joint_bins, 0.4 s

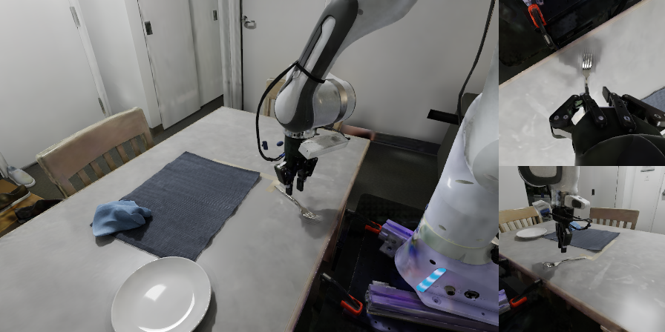R joints -3 5 -12 -158 16 156 -3, 350 -90 66, -7 11 -99, 48 87 7, 38. Camera 161 515 569, 40 -72 -56, -87 -49 0

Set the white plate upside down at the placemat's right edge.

143 124 135 130 200 122 75 110
